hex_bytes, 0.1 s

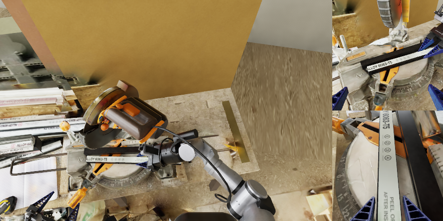R -133 1089 370, -85 53 2, 3 1 100, 37. L -361 927 173, 36 25 90, 93 0 -37, 103. Camera 1196, -1 87 50, 100 1 0

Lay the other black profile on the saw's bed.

8098058017FC80D80F96E80080080080080080001A
